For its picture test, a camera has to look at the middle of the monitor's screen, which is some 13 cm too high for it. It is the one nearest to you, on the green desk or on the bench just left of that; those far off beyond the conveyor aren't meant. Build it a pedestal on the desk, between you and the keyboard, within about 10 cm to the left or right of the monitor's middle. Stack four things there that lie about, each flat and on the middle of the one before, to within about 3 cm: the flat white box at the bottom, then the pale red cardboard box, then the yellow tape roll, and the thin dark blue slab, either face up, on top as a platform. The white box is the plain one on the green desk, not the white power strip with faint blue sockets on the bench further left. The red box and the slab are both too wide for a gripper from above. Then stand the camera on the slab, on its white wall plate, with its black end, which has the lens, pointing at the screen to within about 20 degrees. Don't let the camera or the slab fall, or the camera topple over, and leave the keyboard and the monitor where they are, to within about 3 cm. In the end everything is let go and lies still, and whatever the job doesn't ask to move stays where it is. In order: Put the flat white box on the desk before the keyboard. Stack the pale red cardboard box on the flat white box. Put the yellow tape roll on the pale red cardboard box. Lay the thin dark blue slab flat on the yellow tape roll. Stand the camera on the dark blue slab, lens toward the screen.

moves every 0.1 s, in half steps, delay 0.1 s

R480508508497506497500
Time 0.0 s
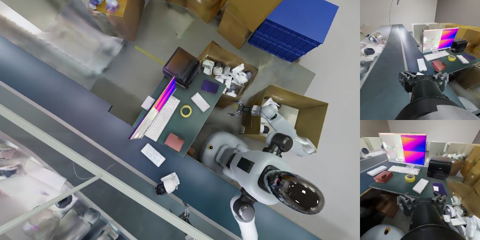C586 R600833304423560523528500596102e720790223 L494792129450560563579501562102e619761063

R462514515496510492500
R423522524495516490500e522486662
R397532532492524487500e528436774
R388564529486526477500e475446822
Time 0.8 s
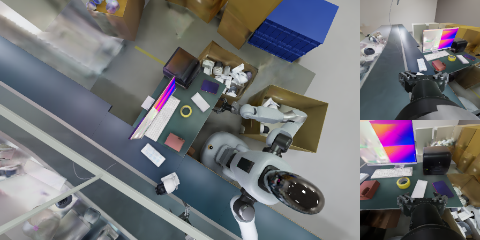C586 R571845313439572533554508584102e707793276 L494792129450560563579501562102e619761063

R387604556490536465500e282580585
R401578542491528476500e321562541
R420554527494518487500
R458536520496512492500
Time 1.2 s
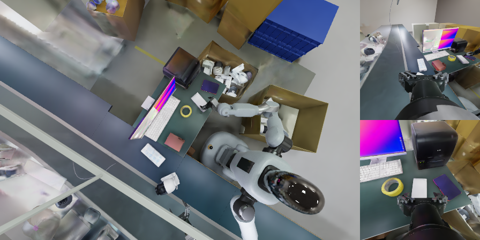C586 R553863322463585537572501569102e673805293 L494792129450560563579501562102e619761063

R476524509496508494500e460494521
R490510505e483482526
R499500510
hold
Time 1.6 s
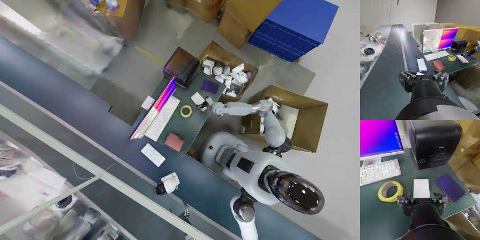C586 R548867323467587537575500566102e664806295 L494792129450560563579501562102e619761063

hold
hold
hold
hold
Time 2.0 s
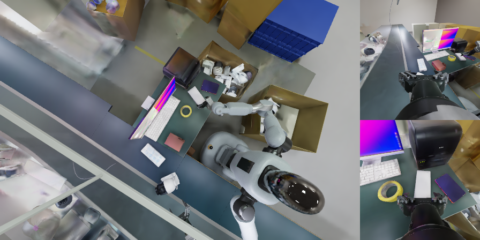C586 R548867323467587537575500566102e664806295 L494792129450560563579501562102e619761063

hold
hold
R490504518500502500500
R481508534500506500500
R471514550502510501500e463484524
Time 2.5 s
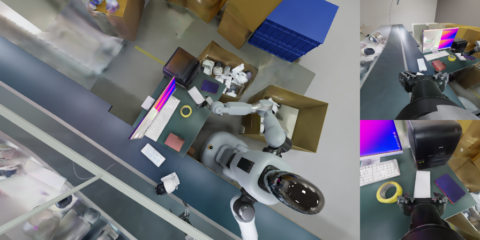C586 R547868326468587538576500564102e662805296 L494792129450560563579501562102e619761063

R467522557500514500500e455480530
R477530553501510498500
R482536536
R488544517e482486515
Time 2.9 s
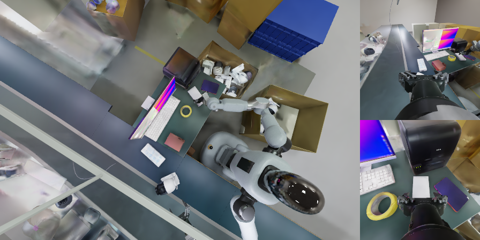C586 R542873336471587540581500559102e655803299 L494792129450560563579501562102e619761063

R492546512e486482519
R496536513
R499528508
R497514503500500500460
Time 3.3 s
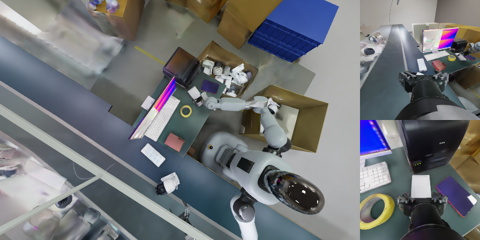C586 R541881338471587540581500559102e653801301 L494792129450560563579501562102e619761063

R496506499500500500460e495482517
R496500499502500501460e496482518
R499500502502500501460
R498500499500500500460
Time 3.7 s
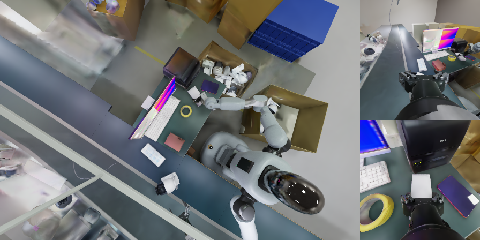C586 R540882338471587540581500558086e652800303 L494792129450560563579501562102e619761063

R498500499500500500460
hold
R499478497
R498454493
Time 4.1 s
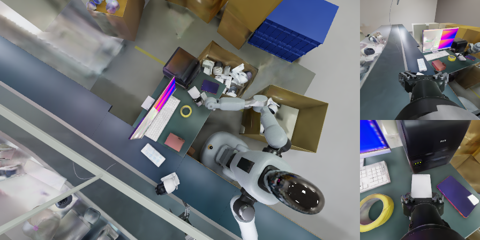C586 R541882338472587540581500558086e652799303 L494792129450560563579501562102e619761063

R485422476501498503490
R474402458501496504490e493476521
R459424420499486504490e482482515
R453448399501480503490
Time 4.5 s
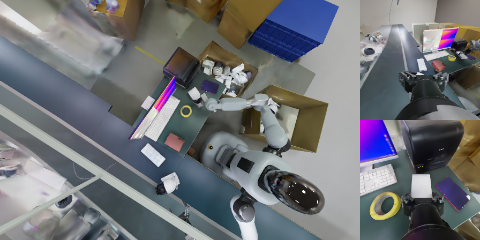C586 R539869332471587540580500559086e651798305 L494792129450560563579501562102e619761063

R450478375499478502490
R447486370499478502490
R449490370499478502490e451508489
R450490373499478502490e446504491
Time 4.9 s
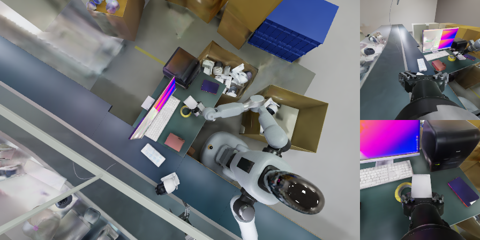C586 R530866309466587535571500570086e644800303 L494792129450560563579501562102e619761063

R452488375499480502490
R450490373499480502490
R450494373499480502490
R452494375499480502490e432504476
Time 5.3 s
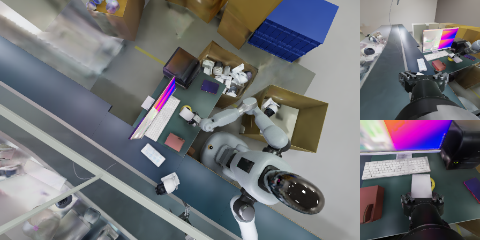C586 R521865284461587530561500579086e634802298 L494792129450560563579501562102e619761063

R460508397500482500490e440496483
R467520420502486501490
R482544452502494501490
R489558467
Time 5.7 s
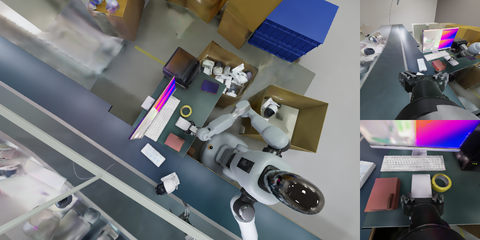C586 R513867265457587526552500585086e623804294 L494792129450560563579501562102e619761063

R499566483e490504491
R498564487e490502493
R497542495
R498526499
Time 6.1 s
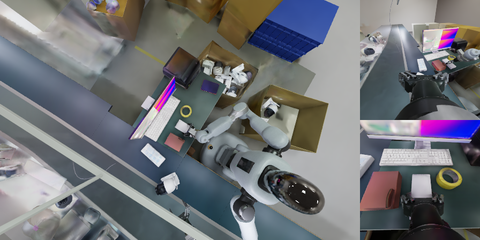C586 R513880261458587526552500586086e621805291 L494792129450560563579501562102e619761063

R499512497498500499517
R499506497500500500517
R499500497499500502515
R499500497500500500506
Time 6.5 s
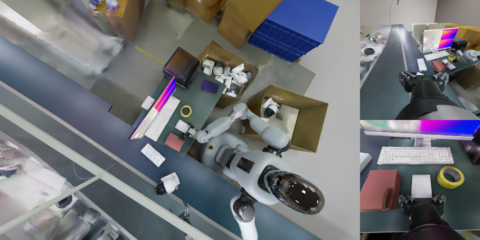C586 R512882261458587526552500586098e621806290 L494792129450560563579501562102e619761063

hold
hold
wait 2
R501476498 L498508512497504501500
R500452500 L496516526496508501500
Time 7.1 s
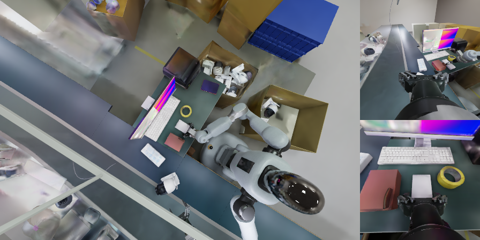C586 R513882261458587526552499585101e621805290 L494792129450560563579501561102e618760062

R492414498 L491534554493518502500e455454477
R489390496 L488546572491524503500e433442472
R480412485500486506495 L490562583487530500500
R473444479502472507495 L488564589487532502500
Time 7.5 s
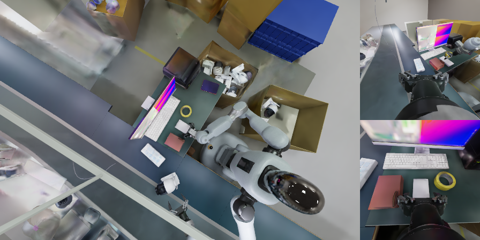C586 R512866260458587525550499586101e619802293 L492799141458562566586506550102e607754059

R485478487506456506485e501442557 L486568590486532504500
R487486489510446509487e508424572 L486570590486532504500e373468497
R493492502514442509480 L484570589487532502500e363466509
R494496492510440507486 L485574586485532501500
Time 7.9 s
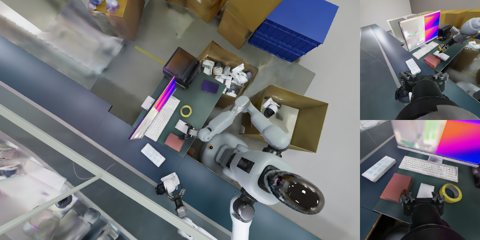C586 R508861256446583513519498598086e619792303 L489813160472568568595513527102e583749058

R492498493511442506480 L485576581484532503493
R491500495511444506486e492418544 L485578581484532503493
R487502494510442507480e481410540 L485580579484532503488
R485502501512442508486 L483580579484532503491
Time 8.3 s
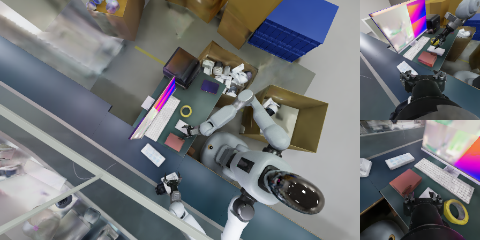C586 R505861251440580492476492597064e620779311 L486827178486574565599517502095e555744066

R485508500512444508480 L483582574484532503488
R485508495512444508486 L481582574484532503492
R483510493511444506480e456442499 L479584571486530504488
R480506491510444507486e452452491 L477584570486530504491
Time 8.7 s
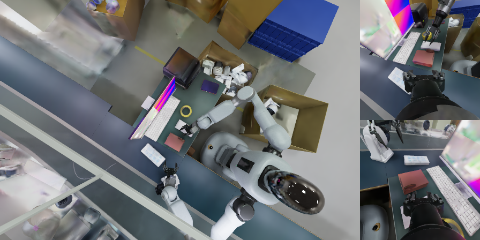C586 R503862248443577472438483577042e615766314 L484843195499580559596518477082e529740084

R481506500510452507484 L479578558486526504489e417490621
R487508502509462505490 L481566553488522505493e434490615
R489504501505476504492 L481548534491516503493
R489502501503486503500 L483536526493512502500
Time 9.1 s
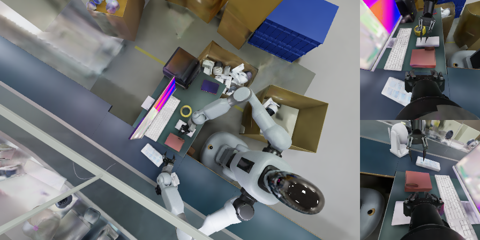C586 R500863246452577458417475551024e607759312 L481858210508585552588518456069e513740107

R496502501502492501500 L490526512494506500500
R497500497502494501500 L495516509496504501500
L497506503e494488519
Le496486513
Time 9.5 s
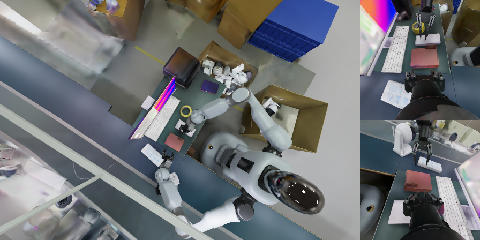C586 R500863246453577457415474547022e606758312 L480861212509587549587517453067e510740114

hold
hold
hold
hold
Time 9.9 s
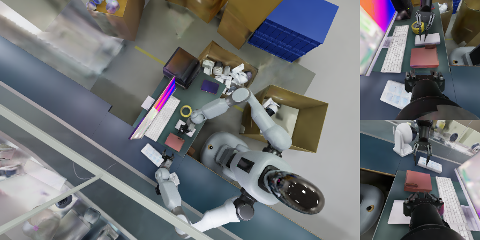C586 R500863246453577457415474547022e605759311 L480862211510587548587517453067e510739115

R497520495 L504518508
R495542488 L510538514
R500562487 L513558511
R501568490 L508564507
R497552491 L506548506e488506543
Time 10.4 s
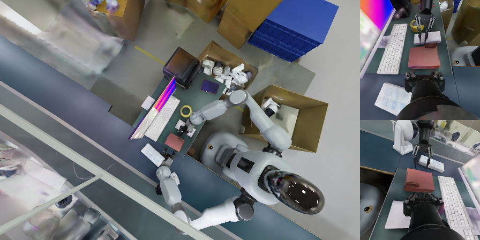C586 R499871244453577457415474546022e603763309 L481870214509587549586517453067e508742120

R494534486e493532483 L507528511e489492541
R489514482e495524488 L505510516
R490506480 L507502517
R490498480 L509496518
